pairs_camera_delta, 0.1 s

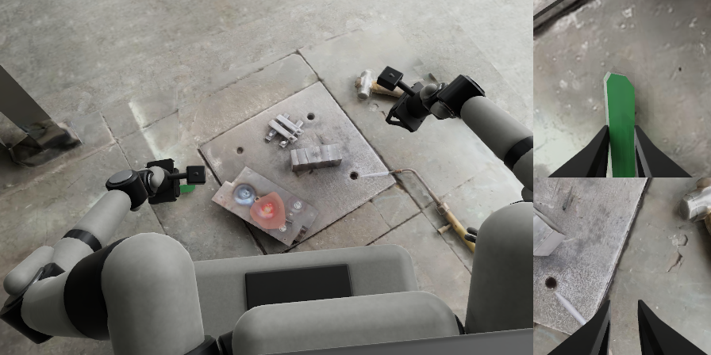R 305 -146 979, -30 13 94, 61 -73 30, 21. L -231 28 1030, 19 22 96, 11 96 -24, 20. Camera 985, 0 -38 -92

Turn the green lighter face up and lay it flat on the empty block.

R: position x=+0 y=+0 z=+0 grip=+1 | L: position x=-3 y=+8 z=-3 rotation rx=+12.4 ry=-1.4 rz=+0.4 grip=-11
